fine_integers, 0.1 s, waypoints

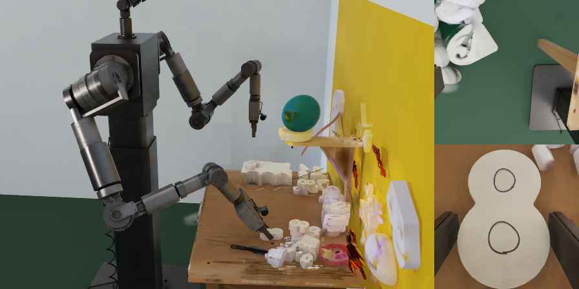R 530 -290 22, 62 14 -77, 22 -98 0, 52. L 456 410 141, 1 -4 -100, -2 -100 4, 80. Camera 522 -1838 896, -10 93 -34, 99 10 0
53018,-28967,2150,-28715,-3205,-10291,5244,45633,41000,14074,31018,-247,179,8000

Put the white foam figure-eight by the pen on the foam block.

53019,-28967,2150,-28801,-3141,-10262,3242,45597,41016,14048,31024,-249,149,8000
